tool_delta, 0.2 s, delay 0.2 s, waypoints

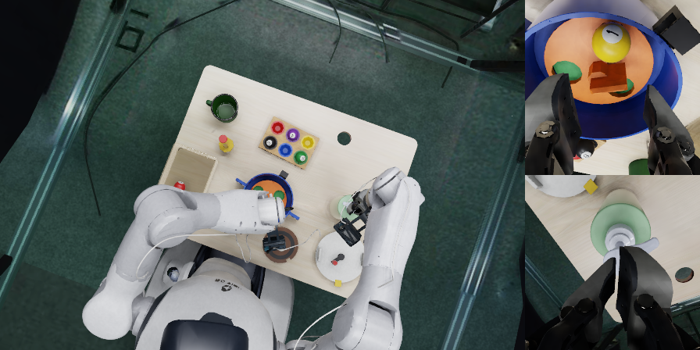R 263 1245 2, -20 97 -17, -65 1 76, 0. L 7 1429 -3, 1 100 0, -98 1 -17, 49. Camera 1535, 0 100 8, 100 0 0

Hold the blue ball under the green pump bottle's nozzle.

R499500500500500500500 L499504497500505499501
